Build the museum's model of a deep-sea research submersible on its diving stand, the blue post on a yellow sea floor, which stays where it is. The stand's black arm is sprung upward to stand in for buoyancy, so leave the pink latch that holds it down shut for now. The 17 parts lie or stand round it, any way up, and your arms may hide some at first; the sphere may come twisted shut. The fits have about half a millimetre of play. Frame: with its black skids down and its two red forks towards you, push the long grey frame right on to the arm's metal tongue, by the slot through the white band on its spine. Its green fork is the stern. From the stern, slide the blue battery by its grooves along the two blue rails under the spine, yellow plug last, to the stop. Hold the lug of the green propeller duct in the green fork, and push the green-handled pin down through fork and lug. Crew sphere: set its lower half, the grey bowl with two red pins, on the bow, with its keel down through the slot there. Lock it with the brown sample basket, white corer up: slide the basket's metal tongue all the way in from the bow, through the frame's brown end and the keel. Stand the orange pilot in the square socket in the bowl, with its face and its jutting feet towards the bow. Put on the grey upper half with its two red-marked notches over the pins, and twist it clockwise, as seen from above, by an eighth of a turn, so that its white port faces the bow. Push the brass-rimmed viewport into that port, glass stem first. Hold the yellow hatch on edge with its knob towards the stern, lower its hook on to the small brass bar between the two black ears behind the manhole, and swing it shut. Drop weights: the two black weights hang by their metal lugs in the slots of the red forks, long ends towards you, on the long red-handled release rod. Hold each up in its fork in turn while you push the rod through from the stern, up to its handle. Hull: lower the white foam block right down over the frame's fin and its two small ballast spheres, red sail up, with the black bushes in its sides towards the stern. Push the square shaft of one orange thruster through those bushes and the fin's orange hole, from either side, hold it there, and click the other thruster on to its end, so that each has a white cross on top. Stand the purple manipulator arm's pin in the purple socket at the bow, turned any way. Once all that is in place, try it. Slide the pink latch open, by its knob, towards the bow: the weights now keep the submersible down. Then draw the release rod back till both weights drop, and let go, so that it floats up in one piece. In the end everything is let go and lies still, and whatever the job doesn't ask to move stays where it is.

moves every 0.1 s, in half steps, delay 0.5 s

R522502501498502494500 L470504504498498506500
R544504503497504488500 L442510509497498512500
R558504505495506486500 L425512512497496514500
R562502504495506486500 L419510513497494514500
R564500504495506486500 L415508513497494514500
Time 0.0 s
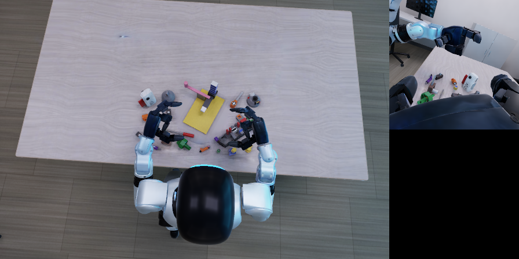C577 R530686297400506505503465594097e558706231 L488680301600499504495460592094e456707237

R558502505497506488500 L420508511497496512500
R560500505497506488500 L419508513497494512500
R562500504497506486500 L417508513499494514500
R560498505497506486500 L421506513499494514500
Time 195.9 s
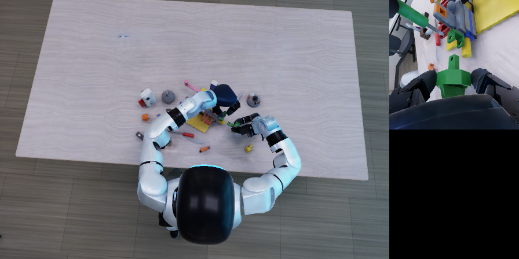C577 R542734310413549492534572561043e574685269 L531710317508595471596500528012e471680289

R496498502
R496498502
R496498502
R496498502
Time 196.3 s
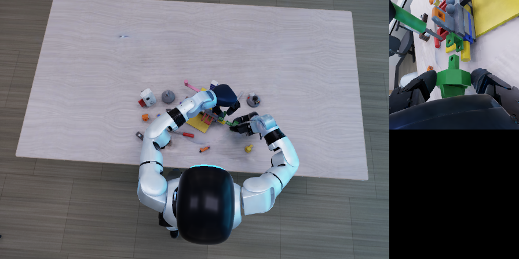C577 R541734311413549492535572560043e573686270 L531710317508595471596501528012e471680289

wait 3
R498500498500502502490
R496500498500504504490
R496500500
R494500498
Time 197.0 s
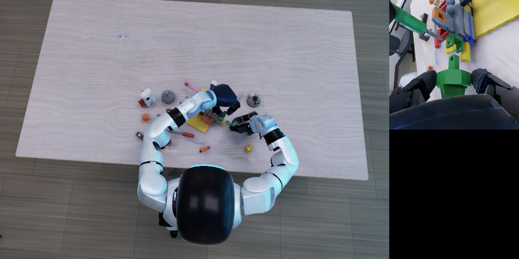C577 R540734311413549492535571561043e573686270 L531710317508595471596501528012e471680289

R492500502
R488500505
R488500505
R490498507
R490498507
R490498507
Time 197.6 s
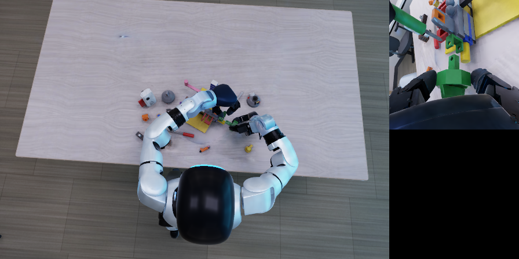C577 R540734311413549493535571561043e573686270 L531710317508595471596501528012e471680289

R490498507
R490498507
R490498507
R490498507
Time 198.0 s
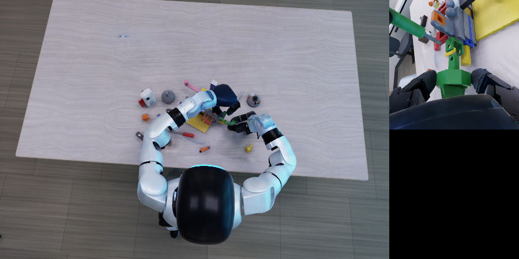C577 R538735312413549493535571561043e571687271 L531710317508595471596501528012e471680289

R492498504
R494498504
R496498502
R496498504
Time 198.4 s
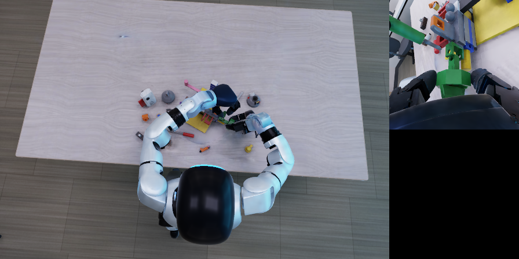C577 R536735313413548493535572561043e570687272 L531710317508595471596501528012e471680289

R498498502
hold
hold
hold
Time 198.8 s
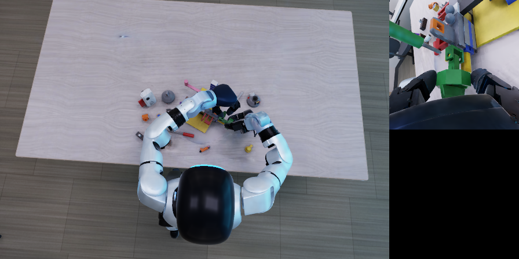C577 R535735313413549493535572560043e569687273 L531710317508595471596501528012e471680289

hold
hold
R498498502
R496498502500502500490
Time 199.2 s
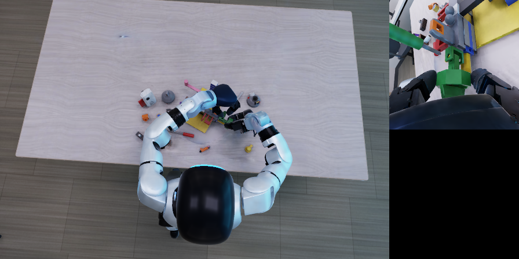C577 R535734314413548493535572560043e569687273 L531710317508595471596501528012e471680289

hold
hold
hold
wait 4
L502504500502506502491
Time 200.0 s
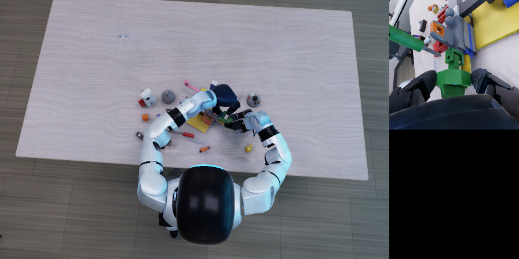C577 R535734314413549494535571560043e569687273 L531710317508595471596501528012e471680289

L502508500502512506491
L502510502502514508491
L504508502500516506491
L502506502500510504491
L500504500
L500502500
hold
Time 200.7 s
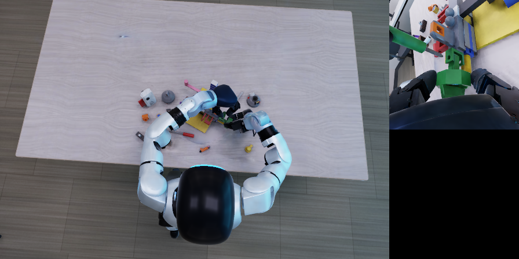C577 R535734314413548494535572560043e569688273 L531711316504596471597503523012e472680290

hold
hold
hold
hold
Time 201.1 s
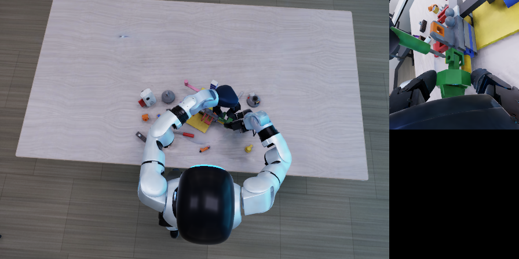C577 R535734314413548494535572560043e569688273 L531712316501596471598505519012e475679290

L502502502
L502504502
L500504502
L500502502
L502502500
L500504500
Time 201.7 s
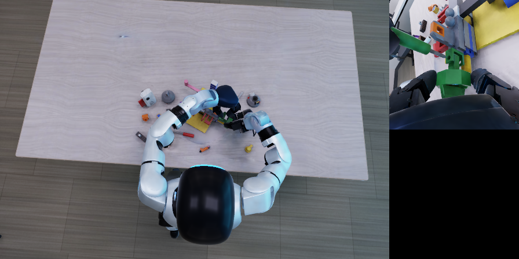C577 R535734314413548494535572560043e569688273 L531712316501596471598504518012e475679290

hold
L502504500
L502504500
L500504500
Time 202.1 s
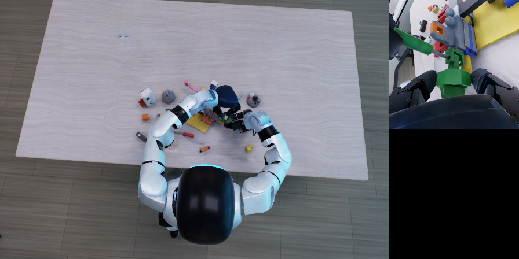C577 R535734314413548494535572560043e569688273 L531713317501596471598505518012e475679290

L500504500
L500504500
L500508500
L502510498
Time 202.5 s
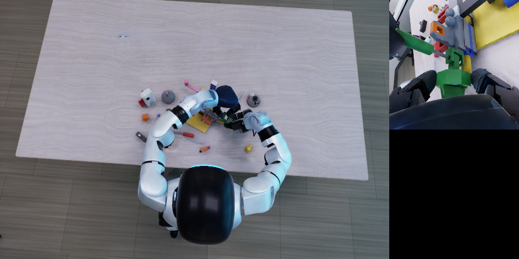C577 R535734314413548494535572560043e569688273 L531713317501596471598504518012e475679290

L500512498
L500512500
L500512500
L500512500
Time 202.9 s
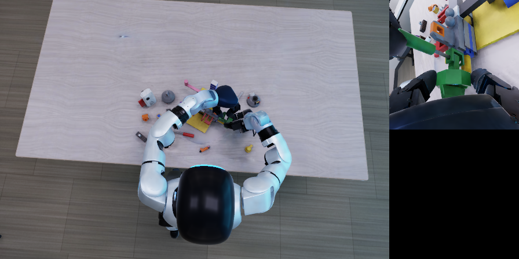C577 R535734314413548494535572560043e569688273 L531714317501596472598504518012e475679290

L500512500
L500514500
L500512500
L500512500
